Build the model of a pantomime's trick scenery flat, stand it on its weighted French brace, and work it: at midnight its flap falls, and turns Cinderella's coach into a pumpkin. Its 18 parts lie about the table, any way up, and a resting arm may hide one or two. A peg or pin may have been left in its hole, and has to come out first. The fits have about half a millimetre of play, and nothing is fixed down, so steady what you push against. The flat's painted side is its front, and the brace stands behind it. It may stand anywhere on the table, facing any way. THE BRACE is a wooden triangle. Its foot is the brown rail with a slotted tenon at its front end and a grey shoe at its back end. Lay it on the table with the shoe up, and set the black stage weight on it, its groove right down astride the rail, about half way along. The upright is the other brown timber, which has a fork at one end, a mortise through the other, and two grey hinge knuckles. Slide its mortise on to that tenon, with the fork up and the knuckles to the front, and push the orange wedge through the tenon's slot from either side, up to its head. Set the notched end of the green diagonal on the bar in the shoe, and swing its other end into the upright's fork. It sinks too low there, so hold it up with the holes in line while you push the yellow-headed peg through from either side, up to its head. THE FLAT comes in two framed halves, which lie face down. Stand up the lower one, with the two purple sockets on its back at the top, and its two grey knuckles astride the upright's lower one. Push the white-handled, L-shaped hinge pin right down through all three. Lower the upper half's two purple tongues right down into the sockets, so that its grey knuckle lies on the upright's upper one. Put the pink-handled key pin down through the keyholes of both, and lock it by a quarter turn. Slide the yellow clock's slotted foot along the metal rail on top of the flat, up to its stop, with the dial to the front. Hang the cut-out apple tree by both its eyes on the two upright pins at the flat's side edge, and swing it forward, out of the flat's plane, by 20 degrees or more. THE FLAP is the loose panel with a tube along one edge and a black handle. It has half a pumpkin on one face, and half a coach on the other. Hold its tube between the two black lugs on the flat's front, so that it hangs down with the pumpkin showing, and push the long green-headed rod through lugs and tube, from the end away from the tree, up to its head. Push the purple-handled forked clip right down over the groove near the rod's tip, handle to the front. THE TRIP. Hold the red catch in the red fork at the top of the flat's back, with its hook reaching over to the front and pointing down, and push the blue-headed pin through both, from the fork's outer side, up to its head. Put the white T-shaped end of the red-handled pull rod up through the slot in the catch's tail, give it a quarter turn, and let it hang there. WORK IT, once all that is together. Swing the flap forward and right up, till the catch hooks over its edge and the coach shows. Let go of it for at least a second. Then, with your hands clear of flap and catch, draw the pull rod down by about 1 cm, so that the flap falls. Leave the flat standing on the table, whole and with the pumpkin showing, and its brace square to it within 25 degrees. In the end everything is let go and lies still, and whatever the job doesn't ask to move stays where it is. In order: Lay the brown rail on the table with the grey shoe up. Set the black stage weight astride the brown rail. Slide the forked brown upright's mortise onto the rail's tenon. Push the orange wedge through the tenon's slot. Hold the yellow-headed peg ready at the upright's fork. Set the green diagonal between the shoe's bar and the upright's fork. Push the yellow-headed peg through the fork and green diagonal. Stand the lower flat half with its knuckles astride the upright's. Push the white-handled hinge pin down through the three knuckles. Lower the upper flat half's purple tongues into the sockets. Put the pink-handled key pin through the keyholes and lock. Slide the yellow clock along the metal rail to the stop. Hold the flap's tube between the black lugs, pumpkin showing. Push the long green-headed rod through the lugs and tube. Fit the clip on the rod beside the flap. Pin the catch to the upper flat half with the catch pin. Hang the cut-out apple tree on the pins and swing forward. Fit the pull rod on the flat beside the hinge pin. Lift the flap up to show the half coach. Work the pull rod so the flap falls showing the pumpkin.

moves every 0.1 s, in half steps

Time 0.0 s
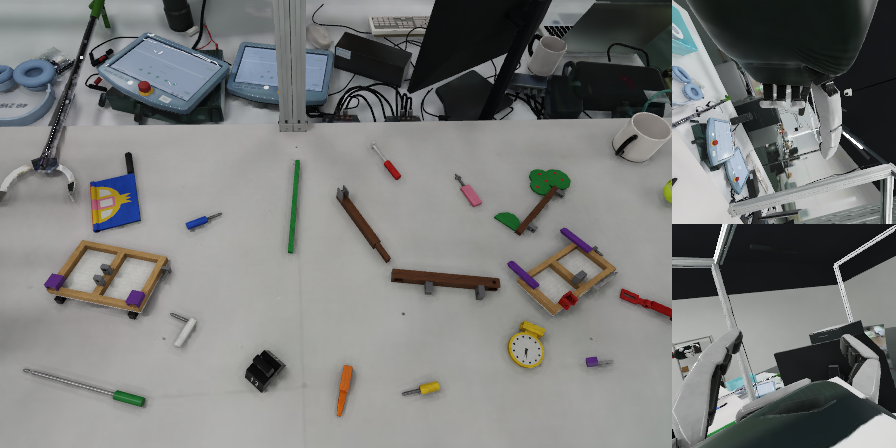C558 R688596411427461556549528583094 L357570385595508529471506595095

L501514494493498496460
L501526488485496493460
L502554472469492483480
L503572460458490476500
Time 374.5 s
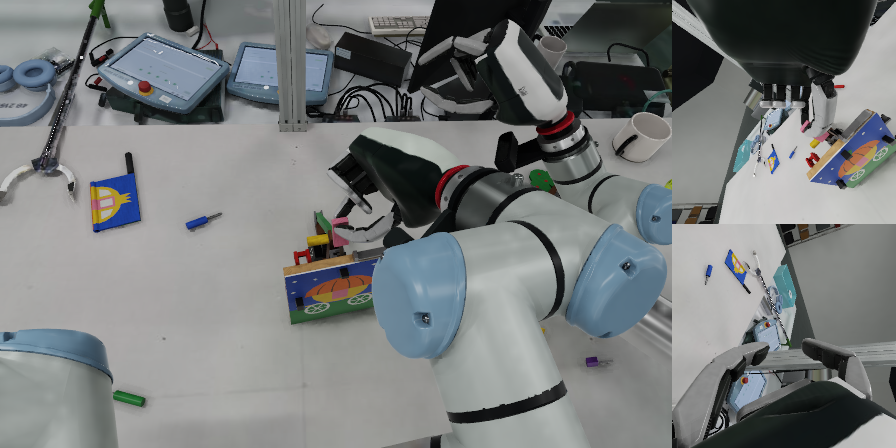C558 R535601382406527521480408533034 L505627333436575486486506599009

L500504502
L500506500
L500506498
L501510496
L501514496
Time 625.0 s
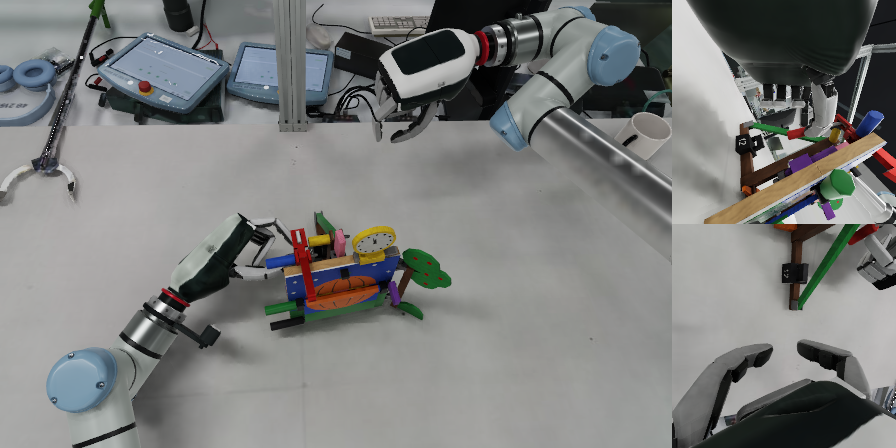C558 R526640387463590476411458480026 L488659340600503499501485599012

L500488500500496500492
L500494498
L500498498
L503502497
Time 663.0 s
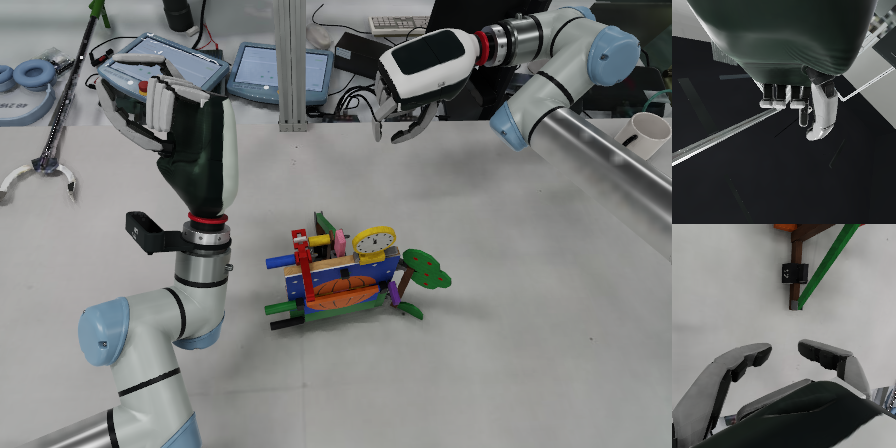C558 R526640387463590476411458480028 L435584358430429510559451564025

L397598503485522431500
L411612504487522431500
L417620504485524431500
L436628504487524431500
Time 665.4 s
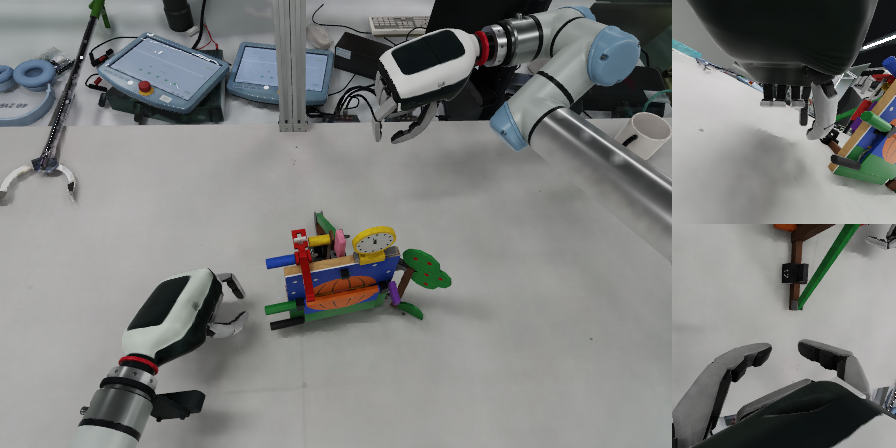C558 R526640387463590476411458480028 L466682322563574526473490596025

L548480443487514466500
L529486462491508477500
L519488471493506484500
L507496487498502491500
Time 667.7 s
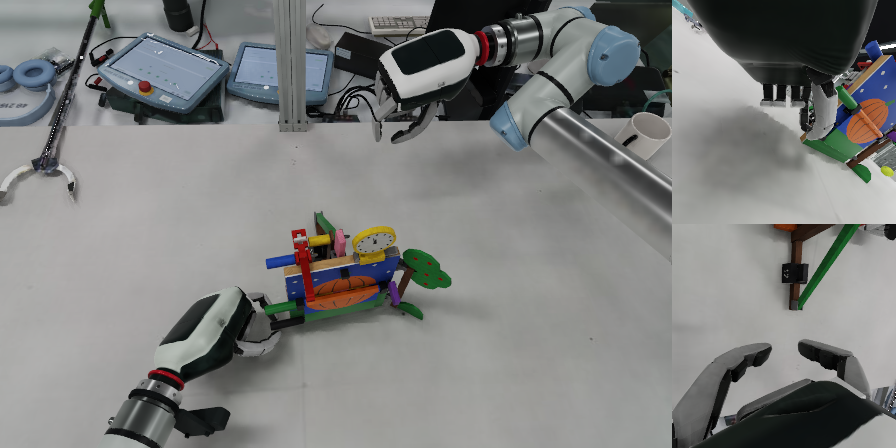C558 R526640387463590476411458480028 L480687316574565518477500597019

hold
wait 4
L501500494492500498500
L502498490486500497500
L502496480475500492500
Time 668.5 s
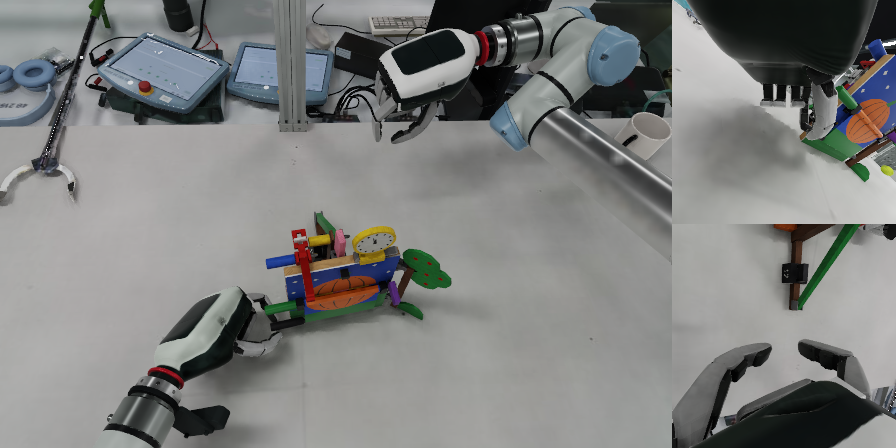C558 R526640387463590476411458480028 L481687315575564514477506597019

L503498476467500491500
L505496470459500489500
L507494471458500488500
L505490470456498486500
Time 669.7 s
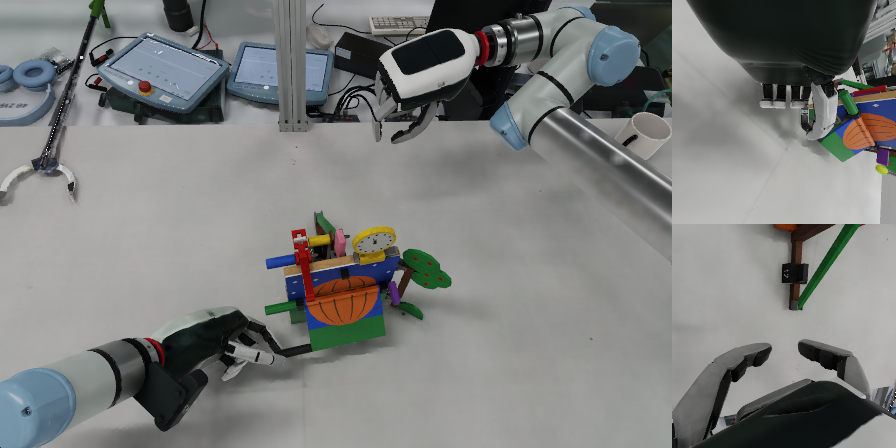C558 R526640387463590476411458480028 L484680301592534480485576564019

L502474482456494486500
L506470485456492486500
L503470486456492486500
L502472490458492486500
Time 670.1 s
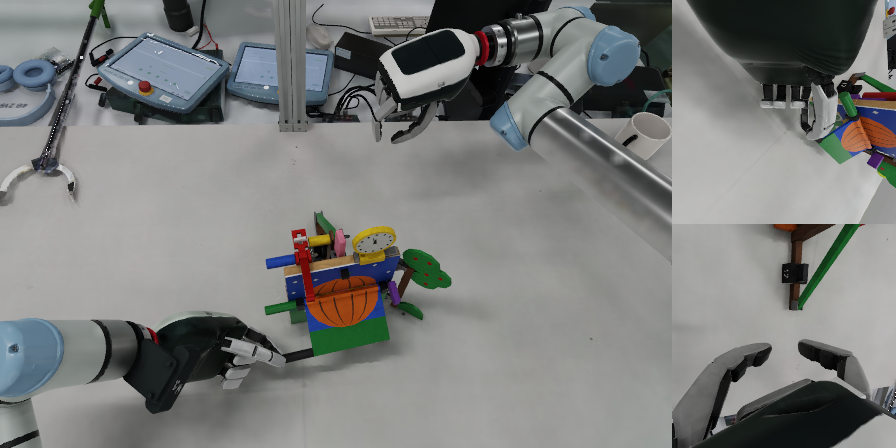C558 R526640387463590476411458480028 L485675298595519477491591539019

L500472490458490486500
L501470494458488488500
L501468494458486488500
L500470498458488488500
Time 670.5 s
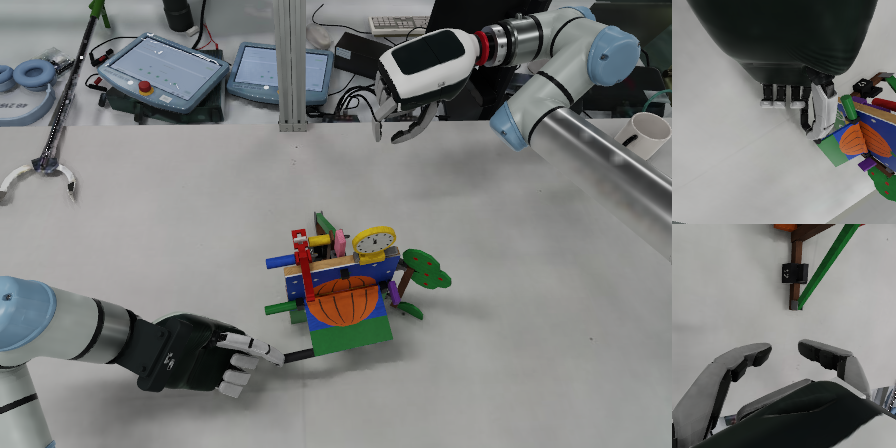C558 R526640387463590476411458480028 L485669296598504481498600509019

L500470500458488488500
L500468502457490490500
L500468502457492492500
L499466506457492492500
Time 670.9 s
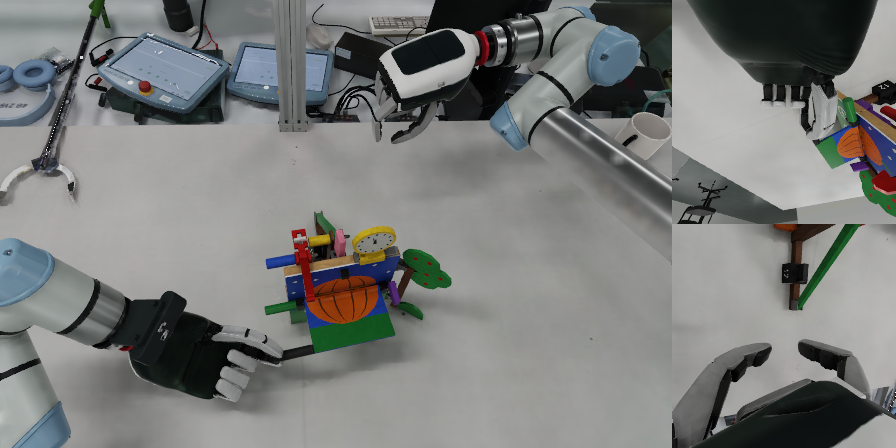C558 R526640387463590476411458480028 L485664296599495487503599485019

L498464510457492492500
L497468512461490493500
L497472512466490496500
L496472516471484502500
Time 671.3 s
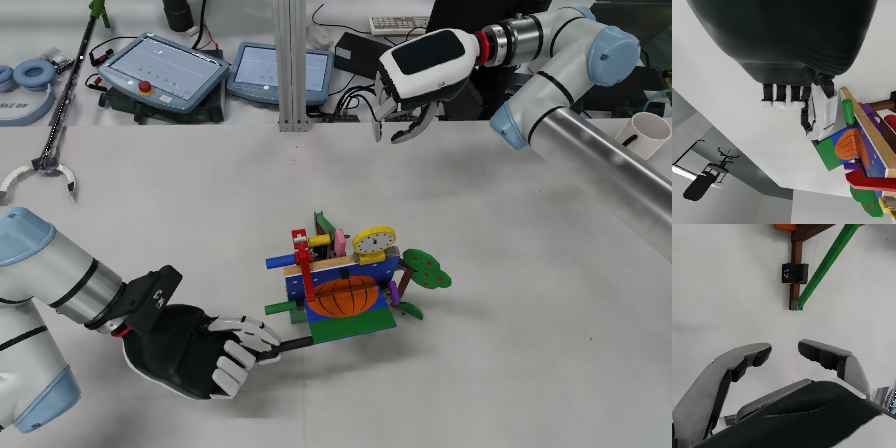C558 R526640387463590476411458480028 L484657299599488497509591459019

L496468520472478504500
L495470523473474508500
L494472525475474511500
L491474529477472513500
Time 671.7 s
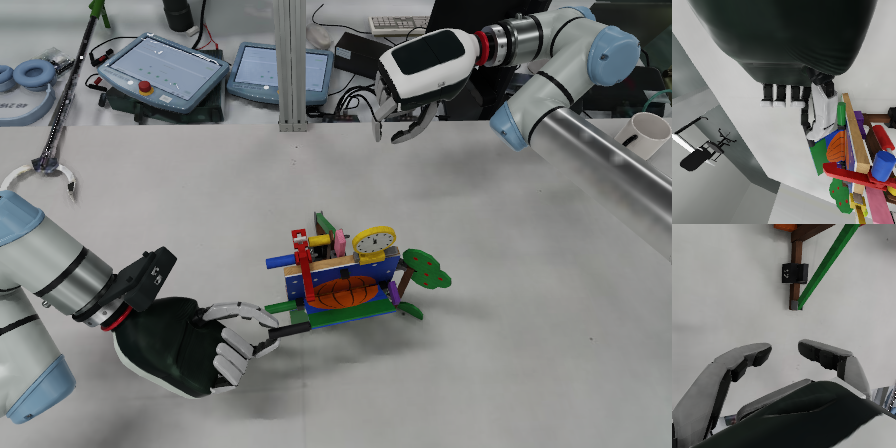C558 R526640387463590476411458480028 L483652303599494514512583446019

L491476531476470515500
L491480531478474516500
L491482531480478514500
L494486525486486509500
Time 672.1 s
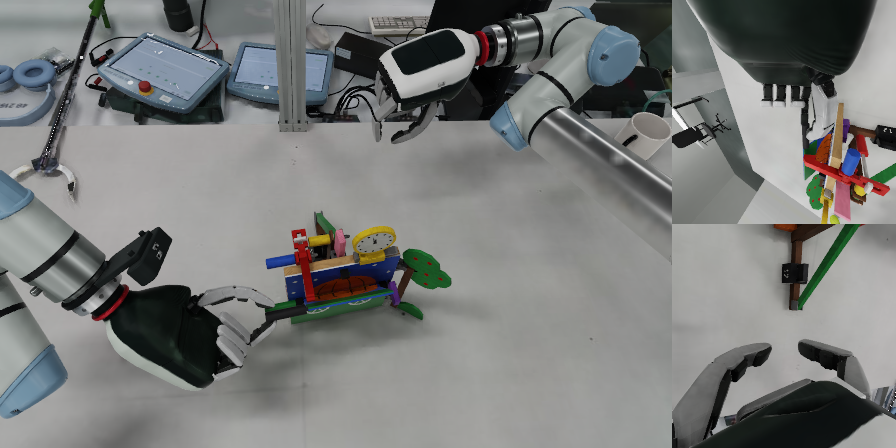C558 R526640387463590476411458480028 L482649309595506529514577438019

L496490520488490506500
L496494516491494502500
L496498516491496502500
L496498516492496500500
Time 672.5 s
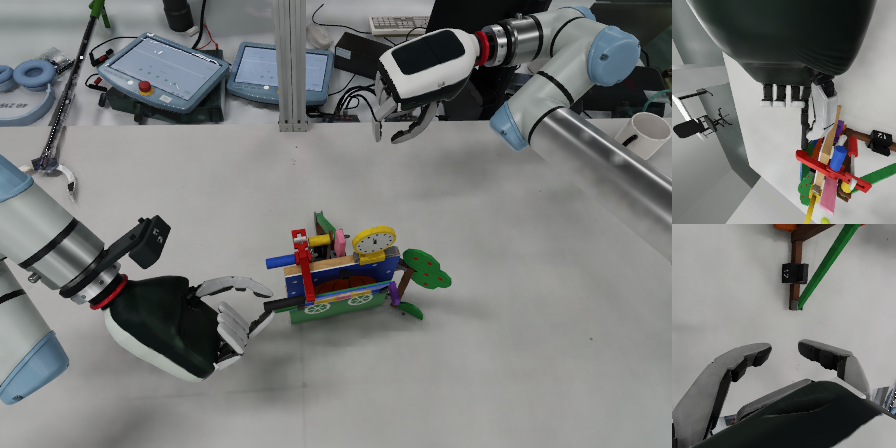C558 R526640387463590476411458480028 L481647312594510533516573434019

L496496516492498500500
L496496516494496501500
L497496514493498503500
L498500508
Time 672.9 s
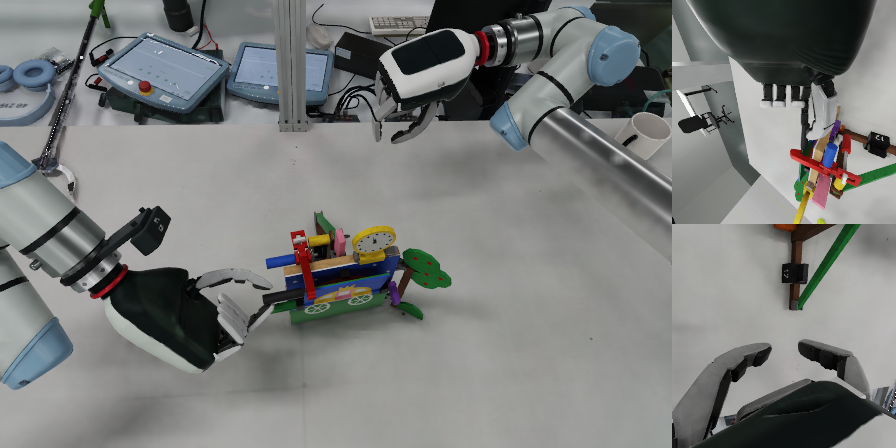C558 R526640387463590476411458480028 L480647314593511534516571431019

L499500504
hold
hold
hold
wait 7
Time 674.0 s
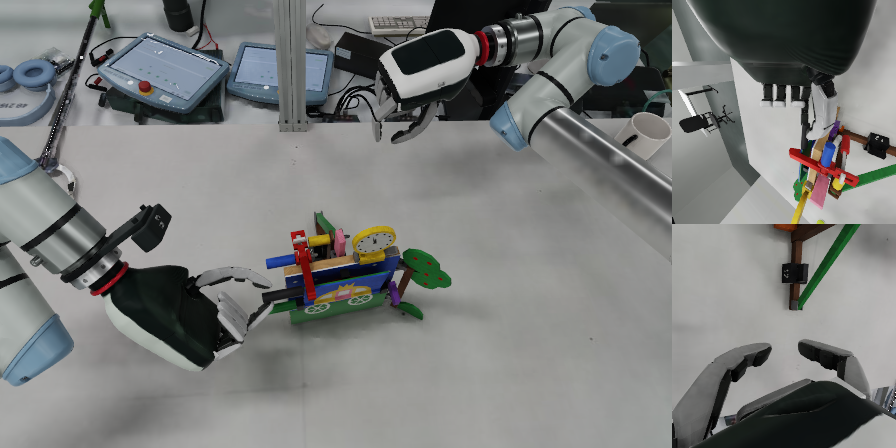C558 R526640387463590476411458480028 L480647314593512534516570430018

hold
hold
hold
hold
L496498499500500500514
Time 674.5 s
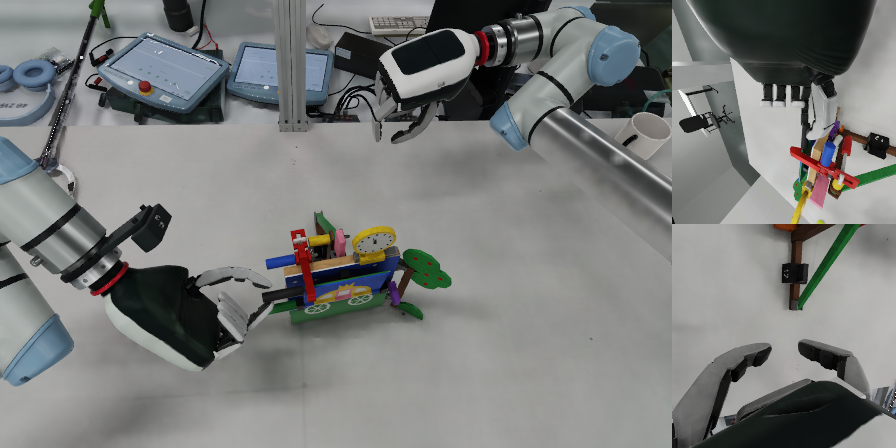C558 R526640387463590476411458480028 L480647314593512534516570430018

L492496500500500500514
L492496500500500498507
L494498499
L491500496
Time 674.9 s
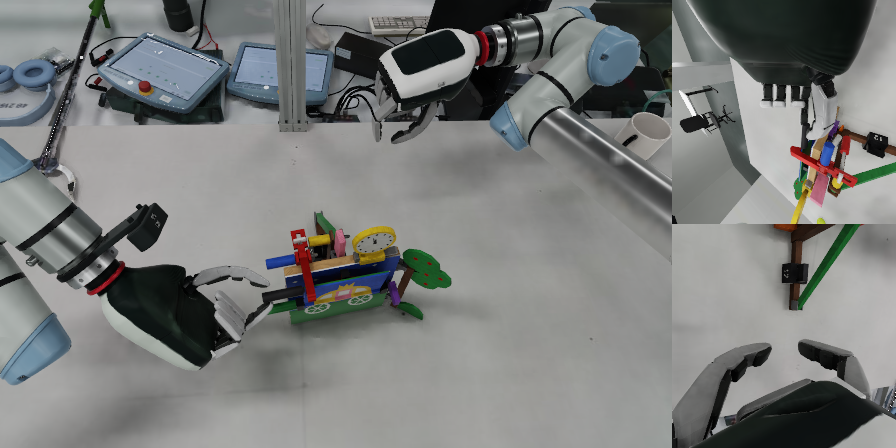C558 R526640387463590476411458480028 L479646314593511534517570431023

L483500492
L474496490
L466494486
L460492485
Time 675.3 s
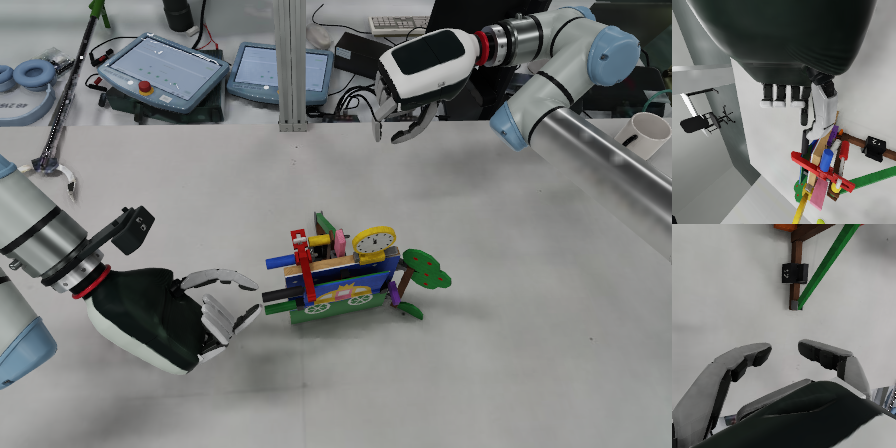C558 R526640387463590476411458480028 L475646313593512534517570430023

L458494484
L466494488
L474496490
L485496493
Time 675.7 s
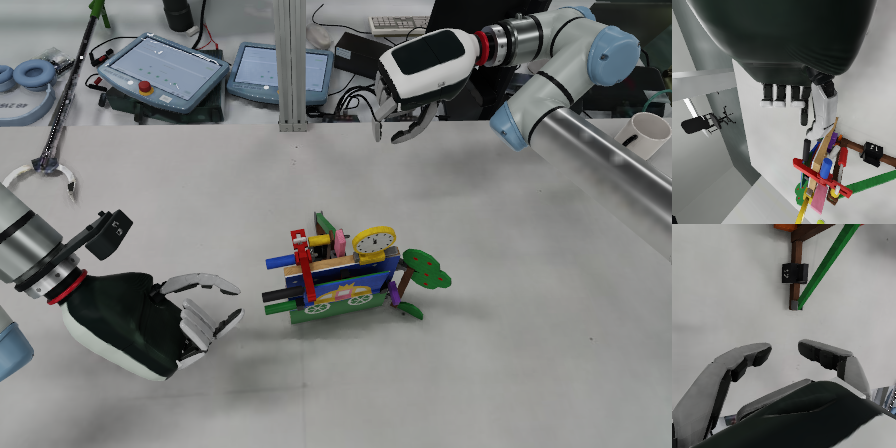C558 R526640387463590476411458480028 L469645311593511534517570431023

L493498496
hold
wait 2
L501502513510502500506
L504508528518504500506
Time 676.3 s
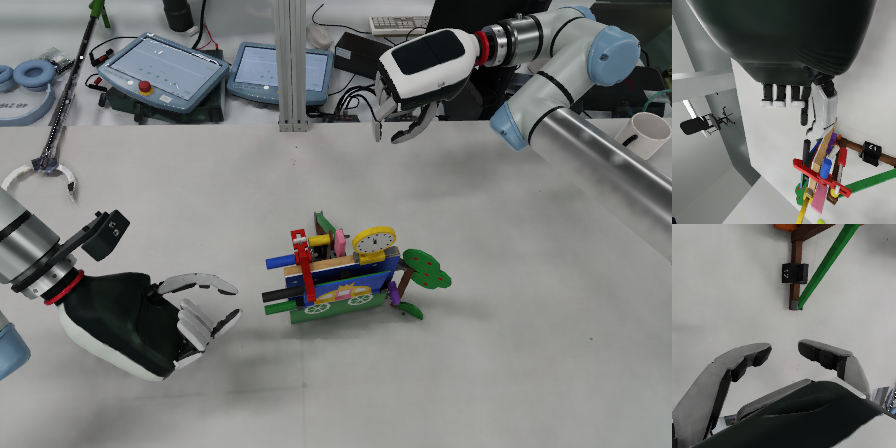C558 R526640387463590476411458480028 L469645312594510534516572433024

L509518558539510499505
L516524575550516497500
L518524584562522498500
L519520580564524500500
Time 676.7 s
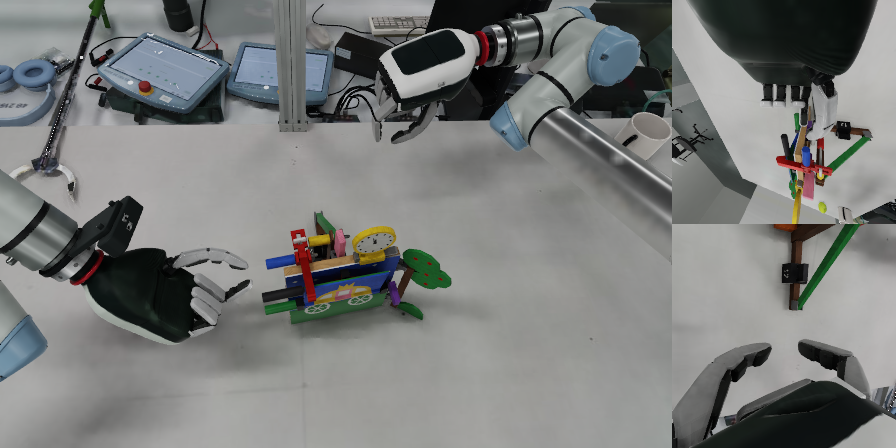C558 R526640387463590476411458480028 L471649325597500525511590458024

L523516571567530501500
L526512565570534499500
L530508550574540500500
L528506541574542500500
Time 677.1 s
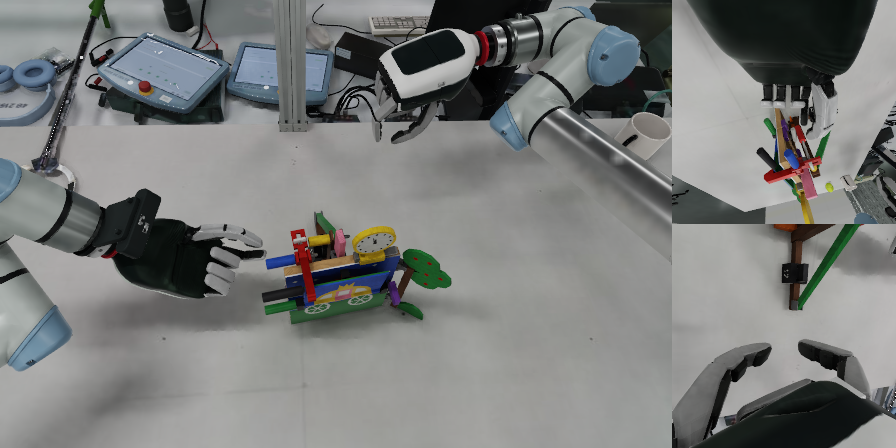C558 R526640387463590476411458480028 L475651337600493501507600500024

L529504525571546504500
L527504518569546503500
L525502508565544504500
L521504505561540504500
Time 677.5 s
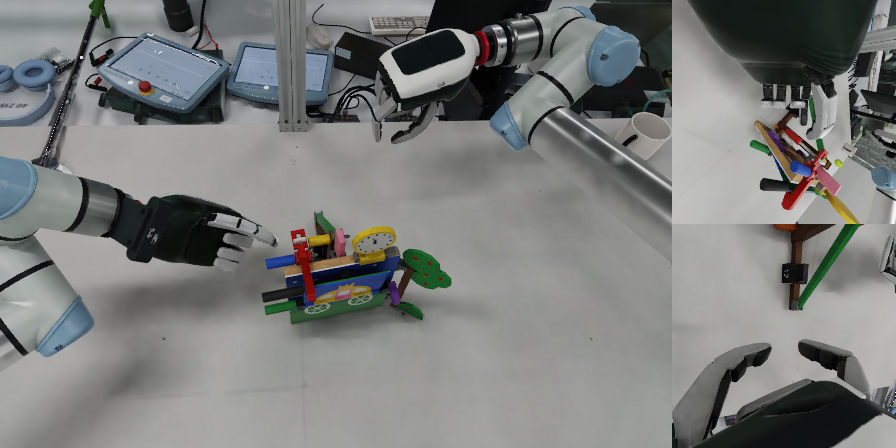C558 R526640387463590476411458480028 L480651340596502472510591540025

L518504500556538505500
L515506497554538504500
L513508495554538504500
L512508494554536504500
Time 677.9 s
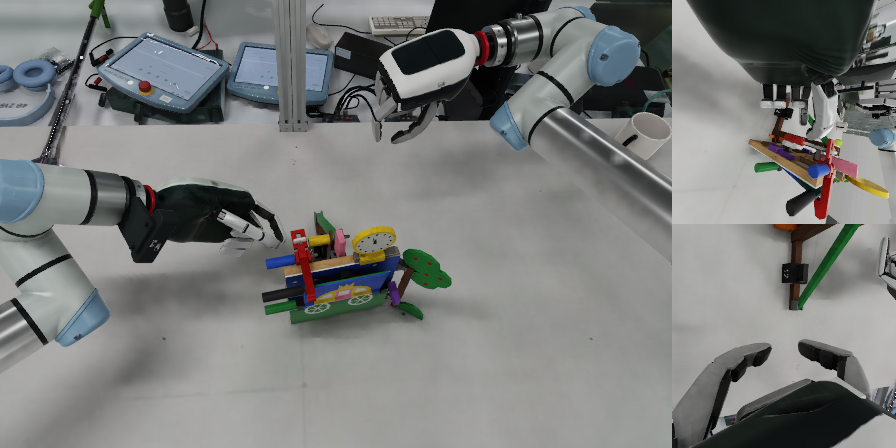C558 R526640387463590476411458480028 L482652340588516455519575563025

L512508494554536504500
L510508492552536504500
L508508494552534504500
L506508493552534504500
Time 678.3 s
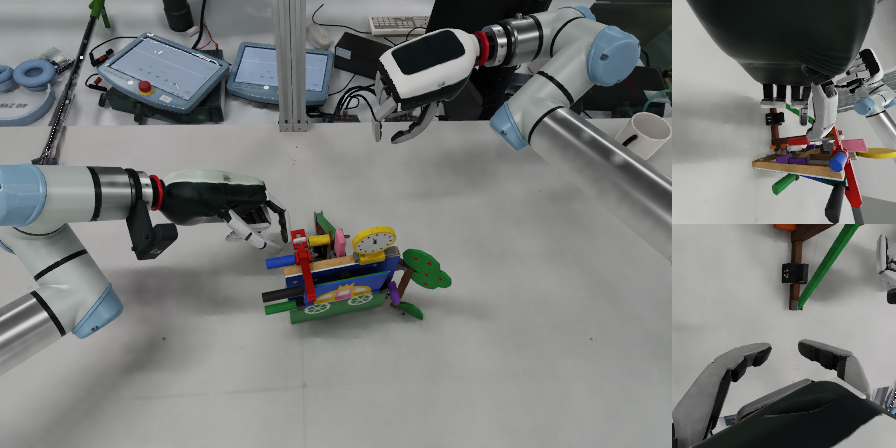C558 R526640387463590476411458480028 L483653339574538444536548580025

L505508495552534504500
L505508497554534504500
L504506501555532502500
L502506502555530502500
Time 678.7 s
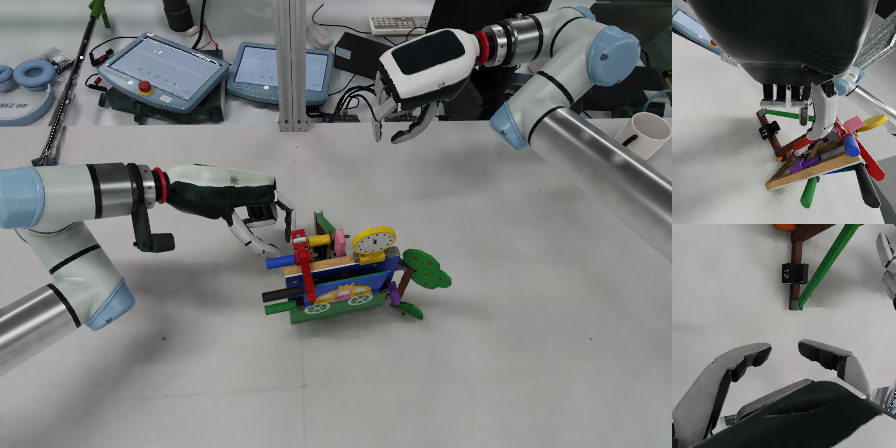C558 R526640387463590476411458480028 L483655339561559447553520583025

L503506503547526502500
L503504503541520501500
L503502503527514500500
L503502503518508500500
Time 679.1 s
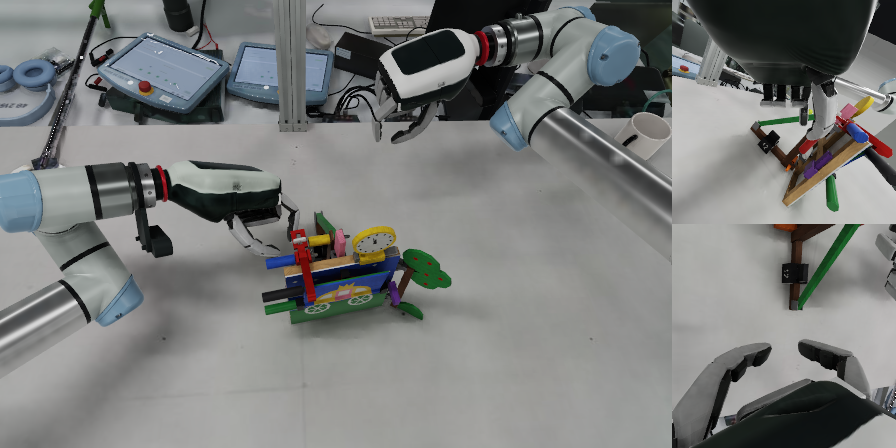C558 R526640387463590476411458480028 L483655339555571455562502578025

L502500500508504500500
hold
hold
hold
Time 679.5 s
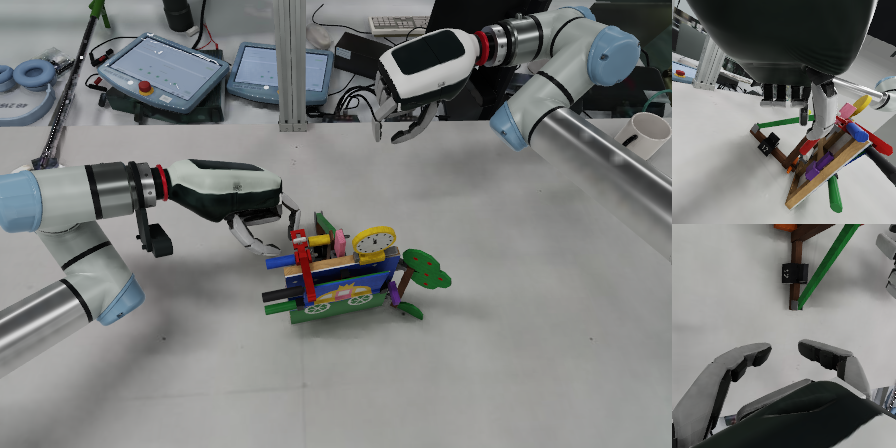C558 R526640387463590476411458480028 L484655340554572457563499578025

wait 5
L509510496498500498500
L516520491497500497500
L523528487497502495500
L526526485497502495500
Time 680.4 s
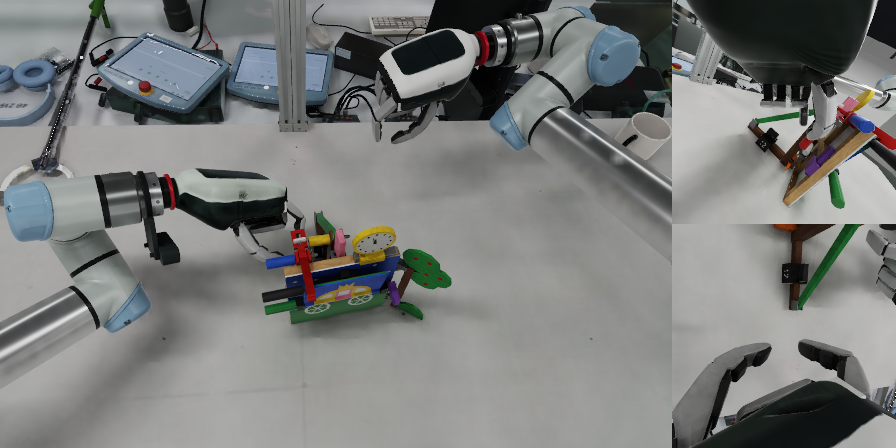C558 R526640387463590476411458480028 L486659338555570455564499577025

L524524485
L524522485
L517516489
L512512492
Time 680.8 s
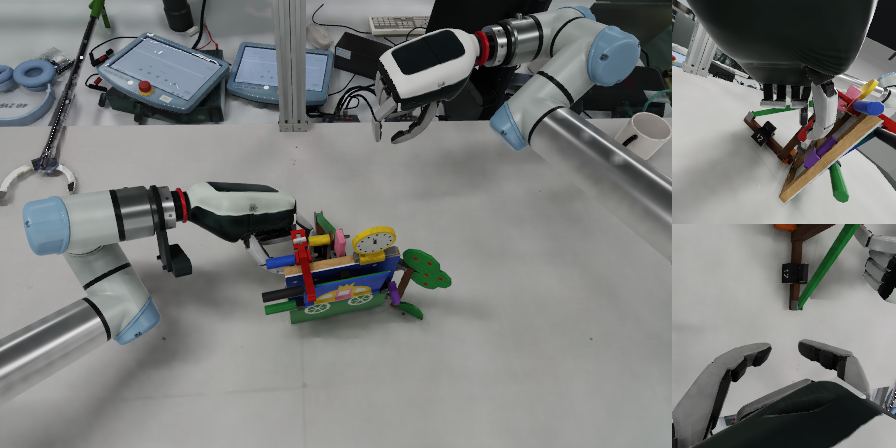C558 R526640387463590476411458480028 L490663335556569454564499577025

L507502497
L504500499
hold
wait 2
L504500501500500500495
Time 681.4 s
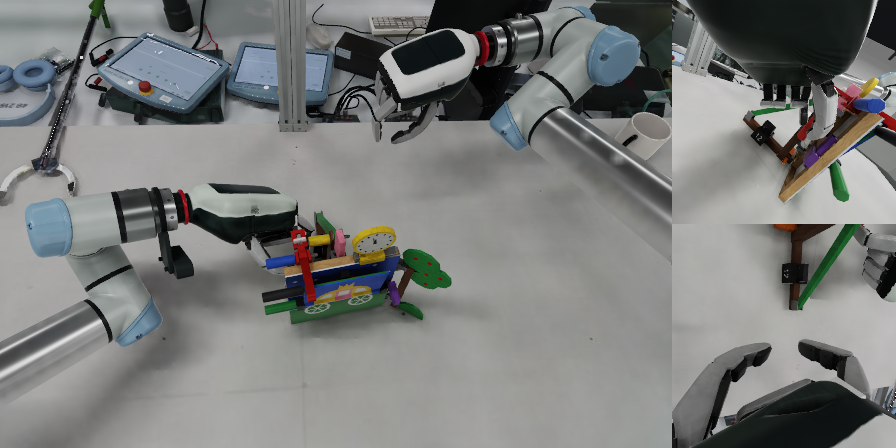C558 R526640387463590476411458480028 L490663335556569454564499577025

L504500501500500500495
L504502499500500500488
L504504499500500500488
L504504499500500500484
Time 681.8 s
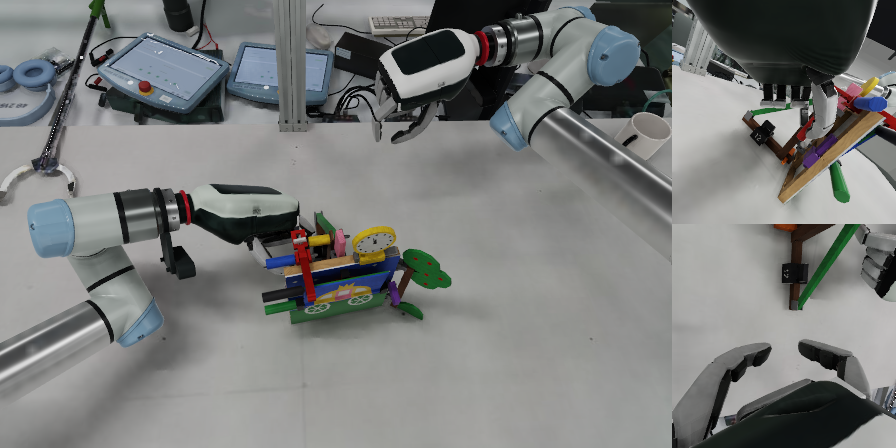C558 R526640387463590476411458480028 L491664335556569454564499577015

L502502500500500500488
L500500500500500500489
L500500500500500500489
L500500500500500500489
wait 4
L500506498
L500512498
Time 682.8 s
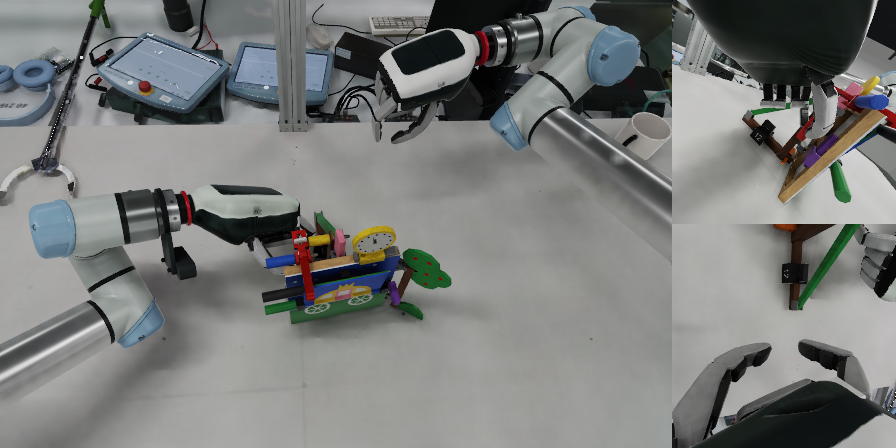C558 R526640387463590476411458480028 L491664335556569454564499577015

L500516498
L502516498
L500510498
L500508498
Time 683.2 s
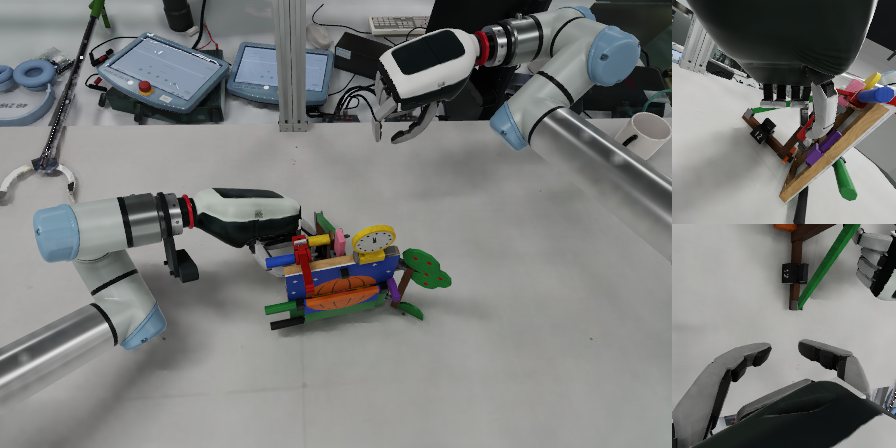C558 R526640387463590476411458480028 L492666335556569455564498577015

L496508499
L496508499
L496508499
L496508499
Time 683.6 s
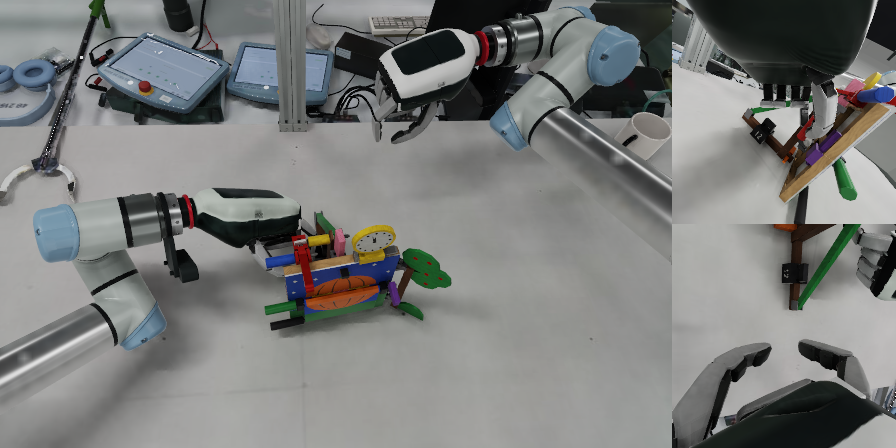C558 R526640387463590476411458480028 L492666335556569455564498577015

L496508499
L496508499
L496508499
L496508499
L496508499
L496508499
L496508499
L496508499
L496508499
L496508499
L496508499
L496508499
L496508499
L496508499
L496508499
L496502499
L498494502
L496490501
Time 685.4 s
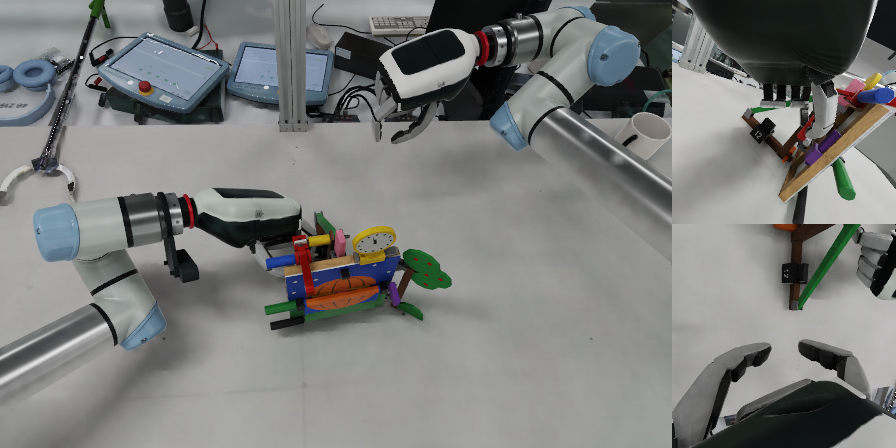C558 R526640387463590476411458480028 L492666335556569454564499577015

L495486503
L495492503
L495498503
L496500501500500502514
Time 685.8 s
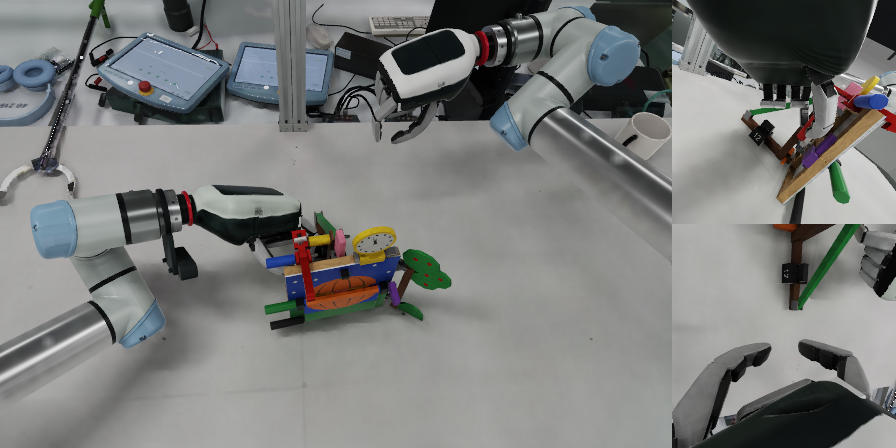C558 R526640387463590476411458480028 L492664335556569454564499577015

L496500501500500502507
L496500501
L495502503
L497502503
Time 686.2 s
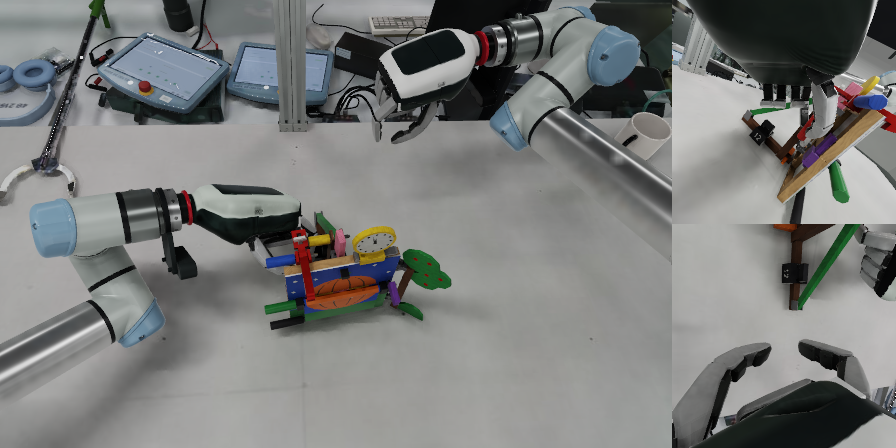C558 R526640387463590476411458480028 L491664335555569454564500577016

L498500502
L496496501500500500515
L496492501500500498515
L496496501500500500509
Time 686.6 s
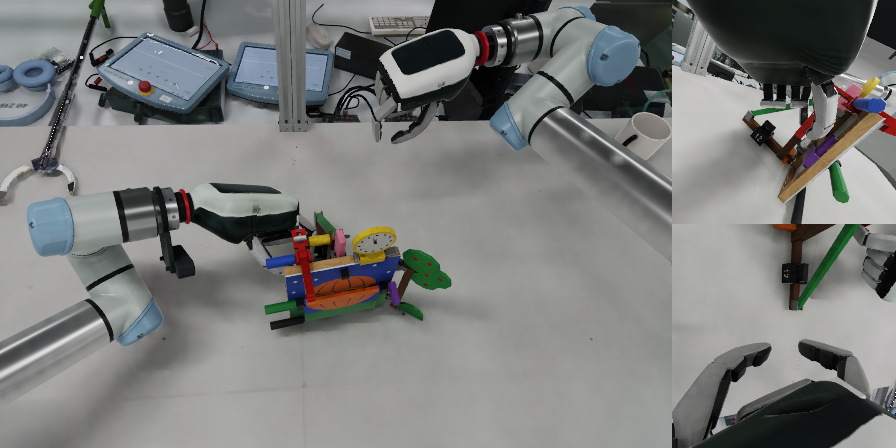C558 R526640387463590476411458480028 L491664335556569454564500577023

L498498500500500500505
L498502500500500500505
hold
hold
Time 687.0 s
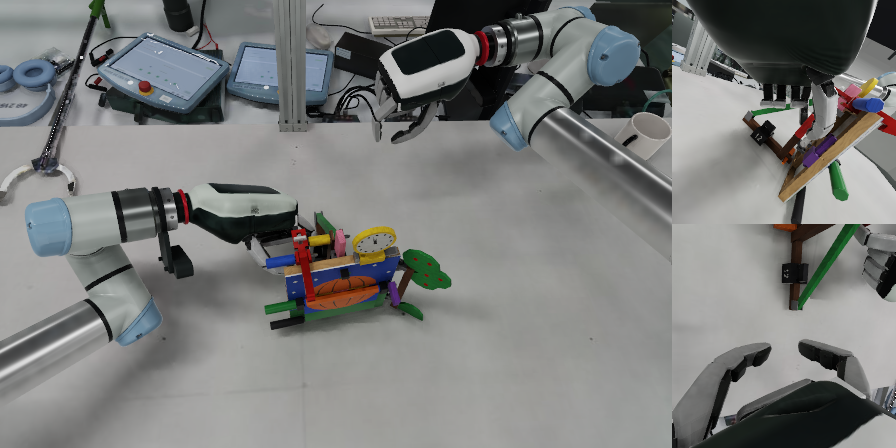C558 R526640387463590476411458480028 L490663335556569454564499577025

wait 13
L492490506
L485480513
L474468523
L469462528
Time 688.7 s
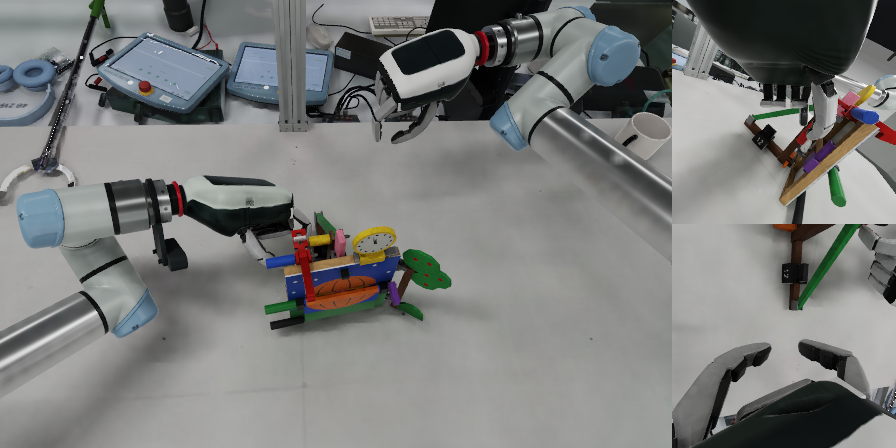C558 R526640387463590476411458480028 L488660337556569454564499577025

L481468547
L496472565
L524474585
L537470590502500498500
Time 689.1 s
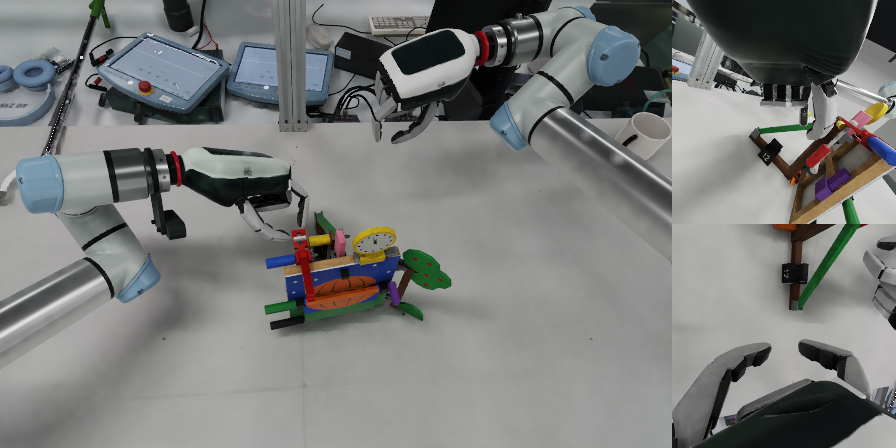C558 R526640387463590476411458480028 L488655349556569454564499577025

L549460575504502499500
L546452551505502497500
L545440520
L544434504503502497500
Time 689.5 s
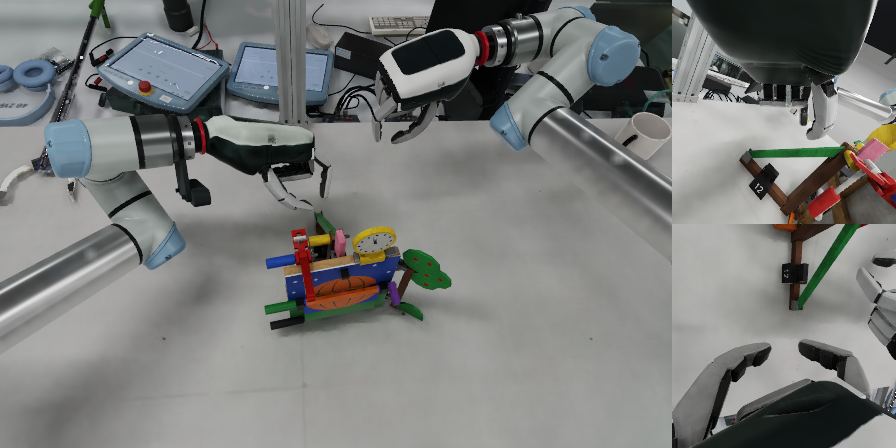C558 R526640387463590476411458480028 L498646357557569455565496576025

L550412470505504495500
L554398445508506494500
L551390413508506494500
L539406400506504493500
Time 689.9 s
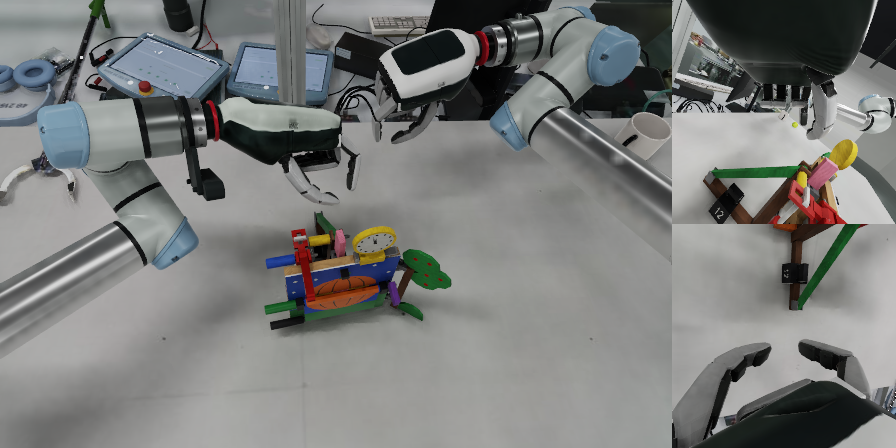C558 R526640387463590476411458480028 L507628346558569456567490573025

L526420393506504493500
L522432392508504492500
L519444379509504490500
L519448363509506488500
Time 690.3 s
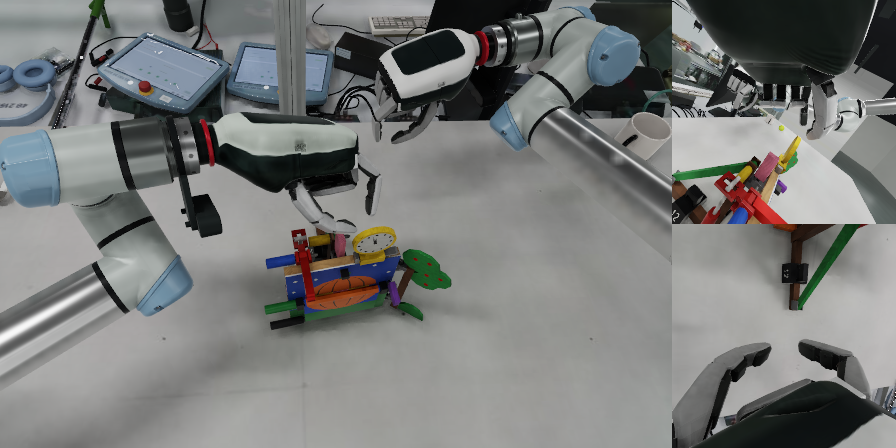C558 R526640387463590476411458480028 L512614325561567458568482571025

L519476353509506486500
L522502351510506484500
L525552364510504484500
L528580377507502485500
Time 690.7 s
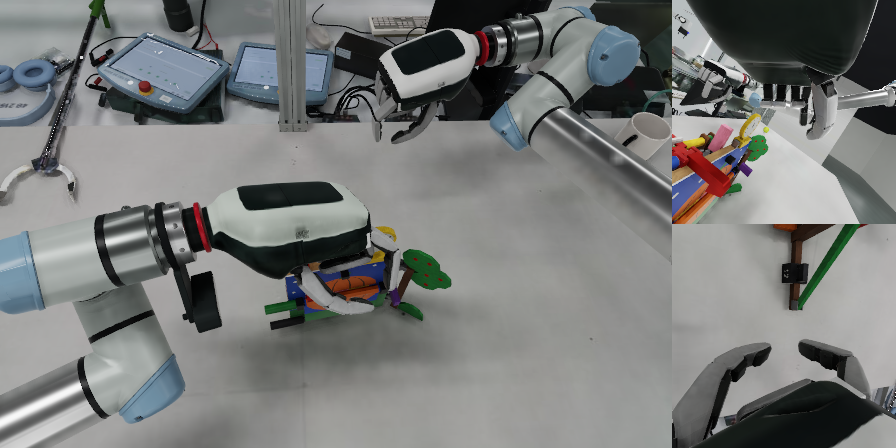C558 R526640387463590476411458480028 L517617299566563460568471567025

L524604403505502489500
L518604420502500492500
L511590443
L507574450
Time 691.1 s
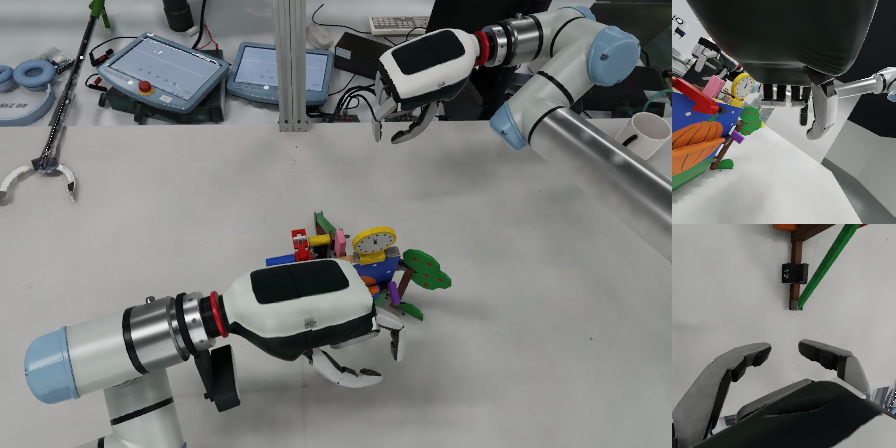C558 R526640387463590476411458480028 L520634284569560460567467566025

L503550468500500498500
L501536478
L500518492
L499508496
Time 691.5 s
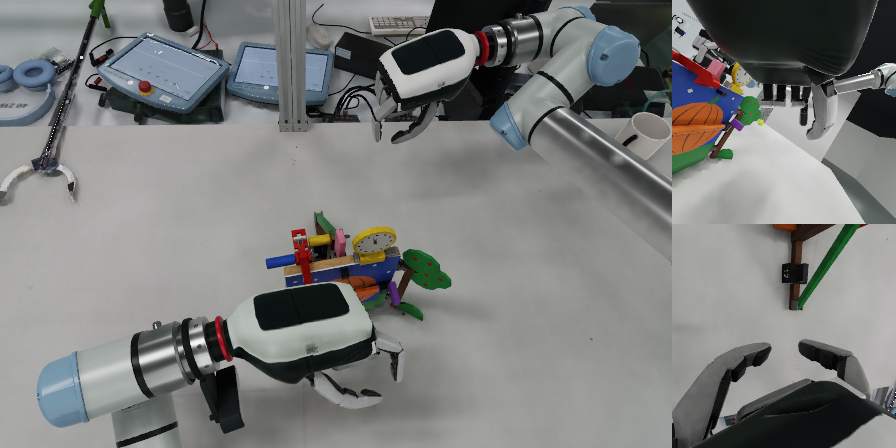C558 R526640387463590476411458480028 L521639281570560460567466566025

L498502500
hold
hold
hold
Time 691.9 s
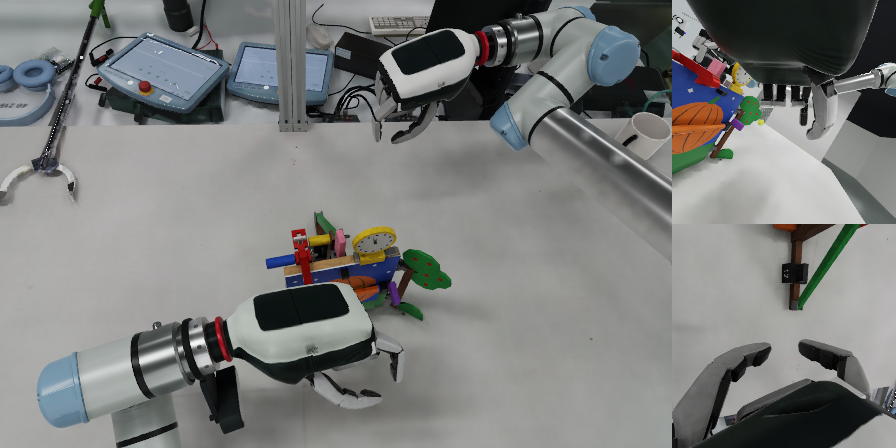C558 R526640387463590476411458480028 L521640281570560460567466566025

hold
hold
hold
hold
